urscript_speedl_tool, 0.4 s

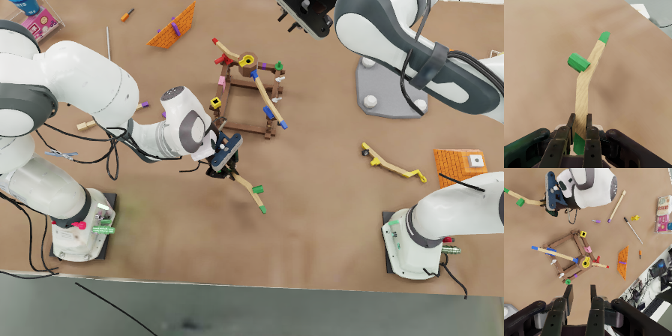R 90 644 584, -34 90 25, -75 -43 51, 27. L -42 1119 396, 42 84 -33, -59 -2 -81, 17. Camera 1205, 2 94 35, 100 -2 0

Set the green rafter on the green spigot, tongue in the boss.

speedl(in_tool([0.002, 0.003, 0.051, -0.02, 0.00, 0.01]), a=5) # right
rq_move(177) # right
speedl(in_tool([0.051, -0.098, -0.156, 0.00, 0.63, -0.77]), a=5) # left
rq_move(255) # left
